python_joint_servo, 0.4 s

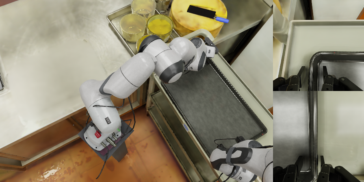R joints 9 12 8 -169 3 179 32, 292 -251 94, -3 2 -100, -34 -94 0, 40. L joints -17 55 2 -92 -42 176 44, 771 192 96, 48 -15 -86, -32 -95 -1, 39. Camera -115 19 1284, 30 28 -91, 67 -74 0
right.servo_j([0.150, 0.203, 0.133, -2.951, 0.060, 3.126, 0.556])
right.gripper.move(0.040)
left.servo_j([-0.290, 0.964, 0.041, -1.600, -0.731, 3.071, 0.762])
left.gripper.move(0.039)

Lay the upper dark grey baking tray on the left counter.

right.servo_j([0.167, 0.234, 0.107, -2.940, 0.049, 3.138, 0.547])
right.gripper.move(0.039)
left.servo_j([-0.264, 0.967, 0.009, -1.596, -0.734, 3.077, 0.786])
left.gripper.move(0.040)
